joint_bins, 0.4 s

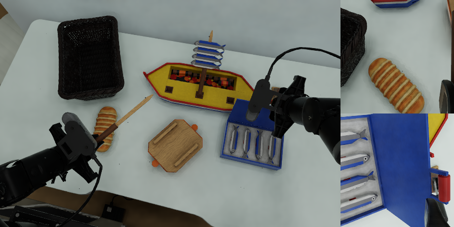R joints 8 106 -68 -1 30 -74, 436 -219 205, 46 4 -89, 88 -13 45, 29. L joints -26 65 -16 38 3 -22, 239 194 212, 62 -29 -73, -60 -78 -20, 14. Camera 116 -16 823, 36 8 -93, 23 -97 0

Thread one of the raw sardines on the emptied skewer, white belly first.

126 116 166 133 88 176 77 134 111 134 150 106 157 0
